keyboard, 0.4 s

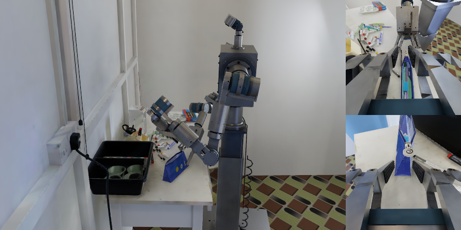R 54 853 1615, -38 60 -71, -88 1 48, 48. L 36 736 1615, 35 65 67, 89 1 -47, 25. Camera 880, 0 34 94, 100 0 0

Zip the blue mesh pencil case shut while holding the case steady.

R> r1 x13 L> d5 f5 w12
